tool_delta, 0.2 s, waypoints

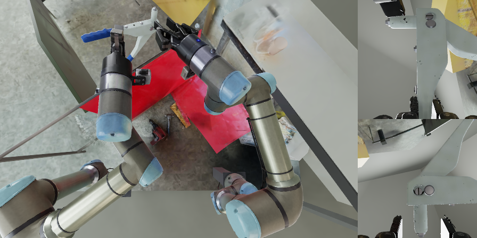R -41 413 359, -62 19 76, -77 -35 -53, 44. L -170 405 324, -9 19 98, -26 94 -20, 16. Camera 1568, 2 99 15, 100 -2 0

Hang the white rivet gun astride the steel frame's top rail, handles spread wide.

R499500495500500500499 L500500500500500500484
